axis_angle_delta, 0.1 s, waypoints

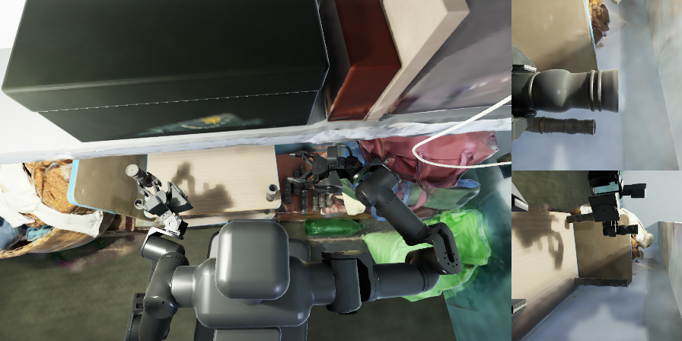R 368 -130 259, 15 96 -24, 99 -16 -2, 81. L 343 388 235, 79 62 -1, 62 -79 0, 37. Camera 63 -17 1113, 33 1 -94, -2 -100 -1

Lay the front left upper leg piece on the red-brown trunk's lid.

right position: 2.0 7.5 2.8; rotation: 0.66 -0.10 0.75 12.8; gripper: 8.1
left position: 1.3 -5.1 0.0; rotation: 0.03 -0.01 -1.00 17.5; gripper: 0.0
